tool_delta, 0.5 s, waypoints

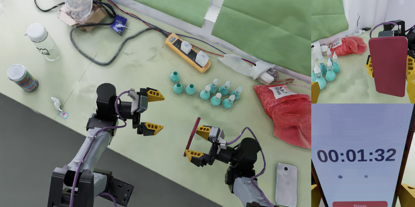R 126 904 177, -92 8 39, 40 26 88, 78. L 16 828 256, 100 4 -6, -5 -9 -99, 92. Camera 1049, 0 94 33, 100 0 0

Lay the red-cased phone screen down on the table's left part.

R535490514518506472459 L495562551477502510501
